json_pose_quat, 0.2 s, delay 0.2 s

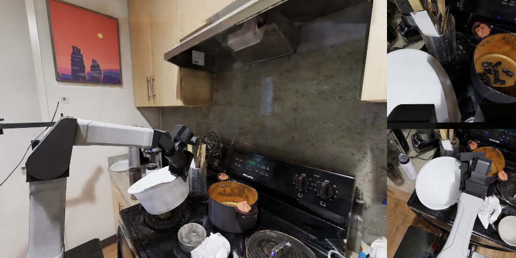R 442 4 233, 68 30 -67, 33 -94 -8, 12. Camera 29 -444 530, 72 68 -14, 68 -73 -1
{"arm": {"position": [0.442, 0.004, 0.233], "rotation": [0.104, -0.902, -0.139, -0.395], "gripper": 0.012}}

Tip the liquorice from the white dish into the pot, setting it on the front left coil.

{"arm": {"position": [0.453, 0.046, 0.177], "rotation": [0.224, -0.909, -0.040, -0.349], "gripper": 0.000}}
